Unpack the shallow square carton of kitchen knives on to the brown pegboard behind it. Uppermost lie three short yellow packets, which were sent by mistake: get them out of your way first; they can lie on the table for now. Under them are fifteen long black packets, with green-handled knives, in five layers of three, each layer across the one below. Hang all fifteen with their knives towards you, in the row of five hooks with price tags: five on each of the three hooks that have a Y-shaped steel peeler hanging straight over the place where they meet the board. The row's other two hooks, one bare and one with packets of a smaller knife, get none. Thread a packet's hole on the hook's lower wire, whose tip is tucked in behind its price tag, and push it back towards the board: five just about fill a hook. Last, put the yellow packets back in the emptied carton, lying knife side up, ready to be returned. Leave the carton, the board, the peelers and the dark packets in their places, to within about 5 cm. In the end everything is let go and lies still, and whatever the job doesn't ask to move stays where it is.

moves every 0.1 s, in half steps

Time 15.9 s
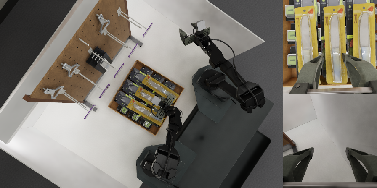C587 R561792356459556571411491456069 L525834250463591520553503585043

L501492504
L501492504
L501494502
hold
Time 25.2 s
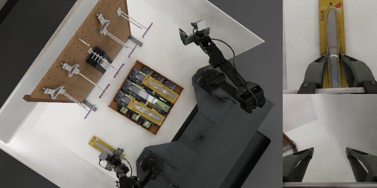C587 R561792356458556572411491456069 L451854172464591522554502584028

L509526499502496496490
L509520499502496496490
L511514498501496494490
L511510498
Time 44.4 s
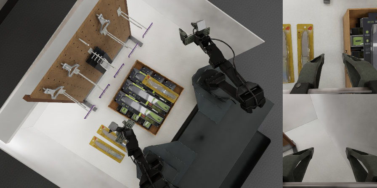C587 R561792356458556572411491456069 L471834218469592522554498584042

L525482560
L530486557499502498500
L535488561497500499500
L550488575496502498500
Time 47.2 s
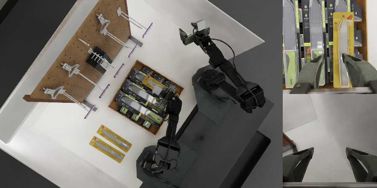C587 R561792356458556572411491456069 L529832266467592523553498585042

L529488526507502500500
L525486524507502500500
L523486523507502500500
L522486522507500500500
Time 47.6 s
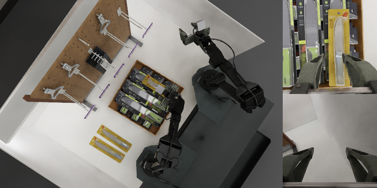C587 R561792356458556572411491456069 L532833267467591524554497584042

L523486521507500500500
L523486521507502500500
L519484518506502501500
L514482517506502501500
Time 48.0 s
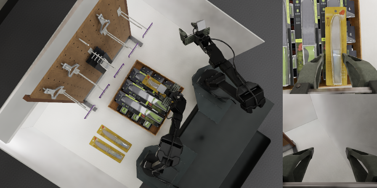C587 R561792356458556572411491456069 L534833268467591525554497584042

L507484514
L504482514
L507482514
L506482513
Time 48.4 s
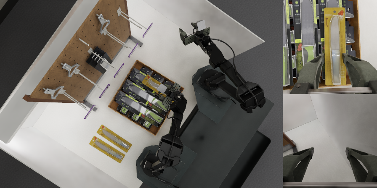C587 R561792356458556572411491456069 L535833269467591525554496584042

L507486510
L504488507
L503492505
L502492503
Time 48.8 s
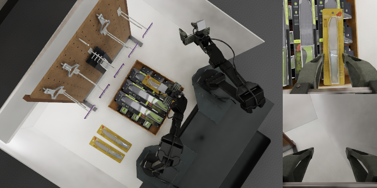C587 R561792356458556572411491456069 L535832270466590526554496584042

L502494503
L501494502
L501494502
hold
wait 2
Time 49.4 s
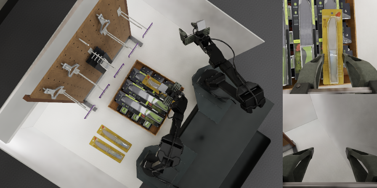C587 R561792356458556572411491456069 L535832270467590527554495584042

hold
L503514501502500499500
L504530499503500498500
L504544499
L501554494499502498500
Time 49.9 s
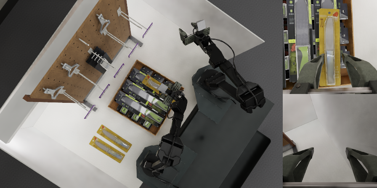C587 R561792356458556572411491456069 L537833272469590531553490584042

L499554491
L498550489
L496538486492502503500
L494528487492502503500
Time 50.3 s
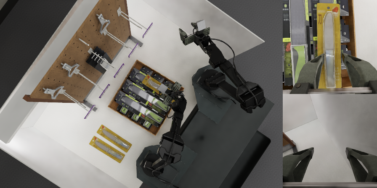C587 R561792356458556572411491456069 L537837272470590532554489583042

L494524487494502502500
L494524487495500503500
L496524486494500502500
L496524486492502503500
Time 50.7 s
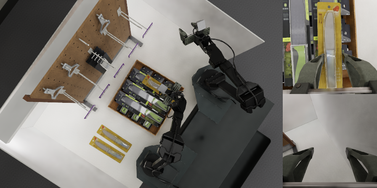C587 R561792356458556572411491456069 L537839272469590531554490583042

L496516491
L498510494
L497506495498500501460
L498504497498500501460
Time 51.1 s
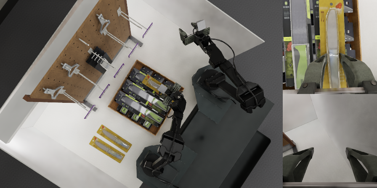C587 R561792356458556572411491456069 L537840271469590529555492583028

L498500501500500500472
L498500501500500500473
L499500498500500500473
L500500500500500500473
L498482501
L500466500
L501440502
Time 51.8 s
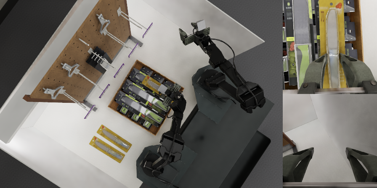C587 R561792356458556572411491456069 L536839269468591527555495583028

L503414508
L503428512508498497490
L504452514508498497490
L506470513508498497490
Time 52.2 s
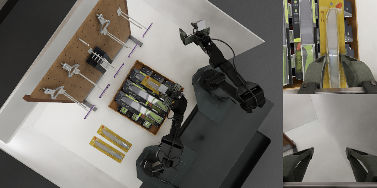C587 R561792356458556572411491456069 L536832269467591526554495584028

L506474513508500497490
L507474514508500497490
L507474514508500497490
L505482511
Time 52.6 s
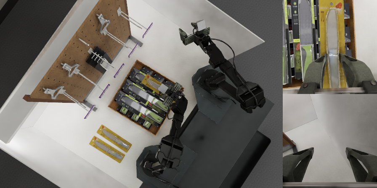C587 R561792356458556572411491456069 L536830270468590528554493584028

L503490505
L502494503
L502496503
hold
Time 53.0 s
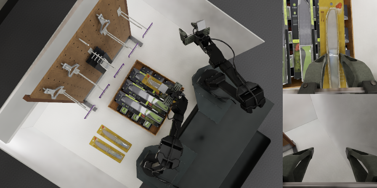C587 R561792356458556572411491456069 L536829271468590529554492584028

hold
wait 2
L478500478501502502490
L456500459501502504490
L436502447502502506490
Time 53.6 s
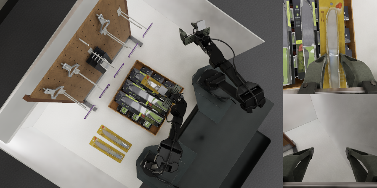C587 R561792356458556572411491456069 L534828267468589532556491582028

L422506444502500506490
L417506447503500505490
L441508462
L440508460501498504490
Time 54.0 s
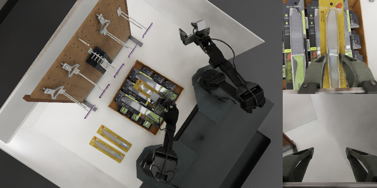C587 R561792356458556572411491456069 L523827261466587535557489581028

L436506454501498504490
L421506446502498503490
L439506459
L440508456499498503490
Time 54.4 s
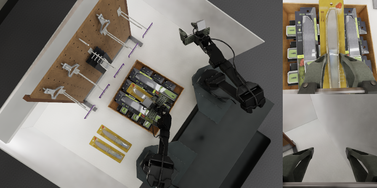C587 R561792356458556572411491456069 L512825255465586538557487581028

L438508450501498504490
L425508441503498505490
L443510454
L444512451499496503490
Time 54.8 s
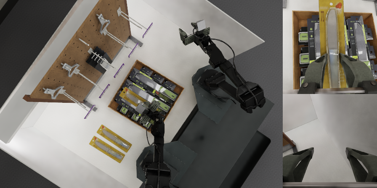C587 R561792356458556572411491456069 L503824248463583541557485581028

L443514442499498503490
L433512434499496503490
L447512449
L452516445498496504490
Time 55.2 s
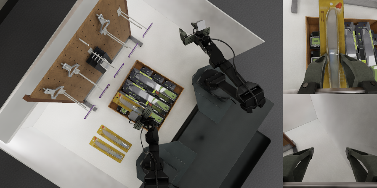C587 R561792356458556572411491456069 L493823241461581544556483581028

L451518437498498504490
L440518427498496504490
L454518442497494502490
L459522438495494503490
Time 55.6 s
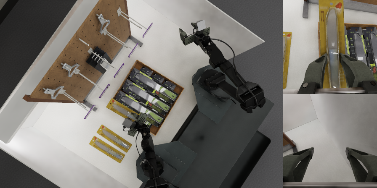C587 R561792356458556572411491456069 L484822232458579545555482582028

L461526430492496503490
L449528419492492503490
L464528435491494501490
L471538435487494499490
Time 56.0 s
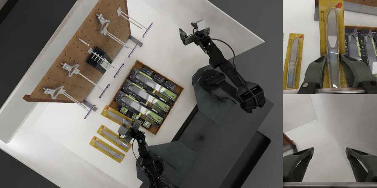C587 R561792356458556572411491456069 L477823223455577544553484583028

L471548431484496498490
L464554416482492498490
L476548434482496498490
L491566451476500489490
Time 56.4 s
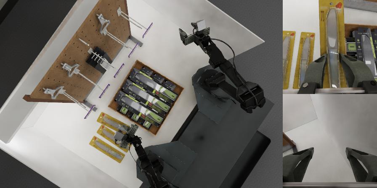C587 R561792356458556572411491456069 L471828214452579539551488585028

L500588457470502484490
L499596455467500483490
L506592470471504485490
L511584481475506488490
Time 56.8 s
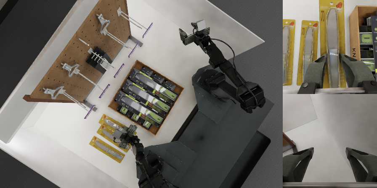C587 R561792356458556572411491456069 L471841210459587528550496586028

L516574487478506488490
L517564489482506491490
L514554488487504492490
L510548486491502494490
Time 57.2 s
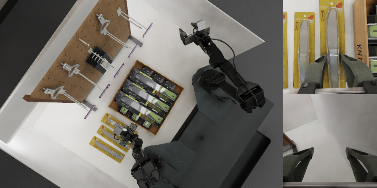C587 R561792356458556572411491456069 L472849210463590524553499585028

L507540486493502497490
L508534483493500497490
L508532483493500497490
L508532483492500496490
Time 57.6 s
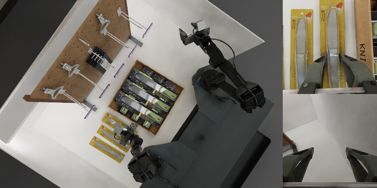C587 R561792356458556572411491456069 L472853210464590524554500584028

L509532485492500496490
L506530484495498496490
L508526483495498496490
L508520483493498497490
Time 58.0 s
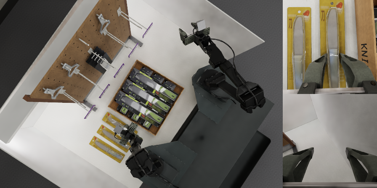C587 R561792356458556572411491456069 L472855211464590524554499584028

L507516481493496497490
L508516480493498497490
L509514482493500497490
L509516482492500496490
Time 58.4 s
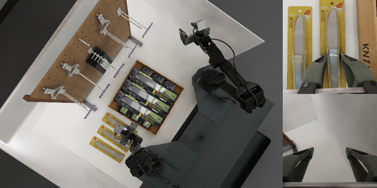C587 R561792356458556572411491456069 L472856210464590523553500585028

L509512485495498496490
L506508487
L503504491
L504504492
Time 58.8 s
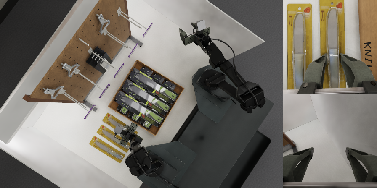C587 R561792356458556572411491456069 L473857209464591522553501585028

L503502493
L503502493
L503502493
L503502493
L503502493
L502502496
L502502496
L502502496
L502502496
L502502496
L502502496
L502502496
L502502496
L502502496
L502502496
L502502496499500498516
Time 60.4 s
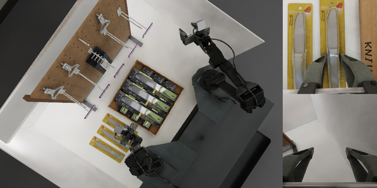C587 R561792356458556572411491456069 L473857209464591522553501585028

L501502497499500498516
L501502497500500500513
L497496507
L498496508
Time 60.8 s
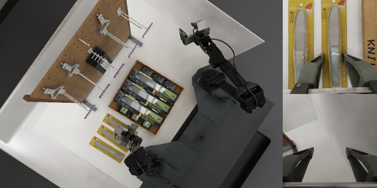C587 R561792356458556572411491456069 L473857208465591521552501585042

L498496508
L498496508
L499478506500502500512
L497458507501502502512
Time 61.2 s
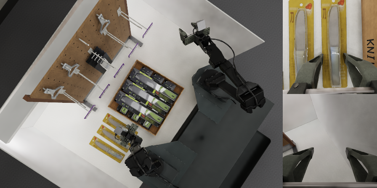C587 R561792356458556572411491456069 L473856208465592520553502585050

L491434508506498506506
L488420508512496507500
L489412519517494511500
L488408529522492515500
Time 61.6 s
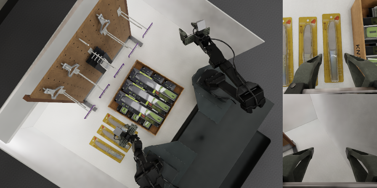C587 R561792356458556572411491456069 L471842210460588525554501584053

L501432549519492511500
L514454568513494506500
L515470567507498503500
L518476574
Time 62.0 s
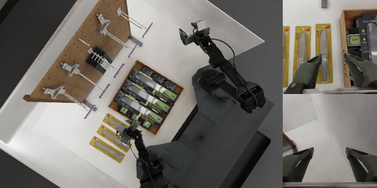C587 R561792356458556572411491456069 L474836219456585529553499585053

L523484578503498501500
L530490586499500498500
L520494563
L524494561499498498500
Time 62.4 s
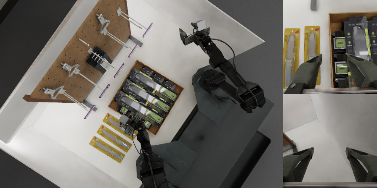C587 R561792356458556572411491456069 L479835229457586527553500585053

L529492565497500499500
L535492571497502499500
L529490562
L520496552500498500500
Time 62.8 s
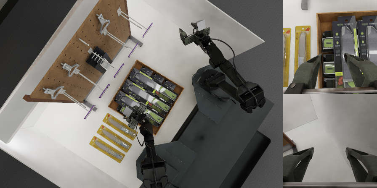C587 R561792356458556572411491456069 L484835238457587525553502585053

L515500545
L512502540
L509500535
L507498532
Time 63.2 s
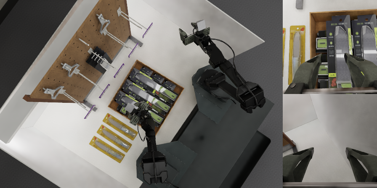C587 R561792356458556572411491456069 L487836243457587524553503585053

L507496532
L507496532502500499500
L505496530
L504496528
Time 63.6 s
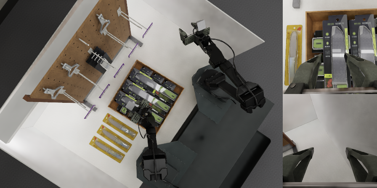C587 R561792356458556572411491456069 L488837245458588523552503585053

L503494522
L500492519
L499492517
L501492516
L501492516
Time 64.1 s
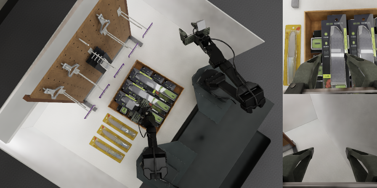C587 R561792356458556572411491456069 L488837246458588523552503585053

L498490516
L498492511
L498494508
L499498506
